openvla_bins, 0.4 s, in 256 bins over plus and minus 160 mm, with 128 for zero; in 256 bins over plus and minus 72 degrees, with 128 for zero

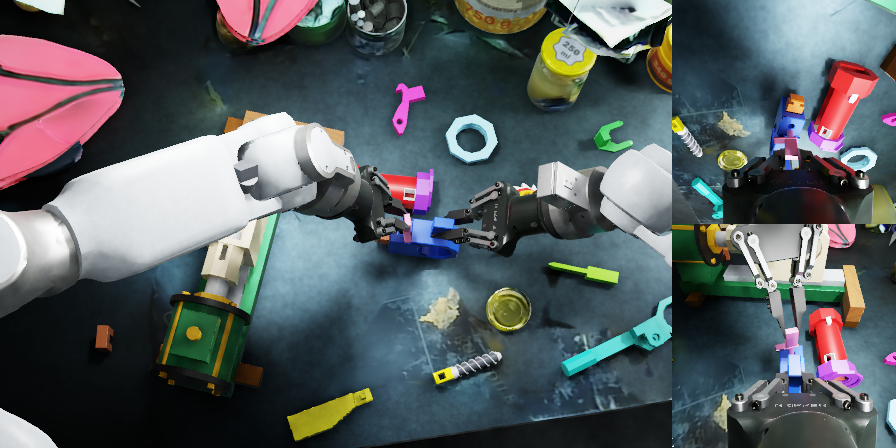R 134 8 1260, -71 13 69, 13 -94 31, 14. L 86 -4 1234, 49 19 85, -12 -95 29, 15. Camera 1278, 0 -31 -95

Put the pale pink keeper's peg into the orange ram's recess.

128 128 128 128 128 128 0 127 129 130 128 128 128 0
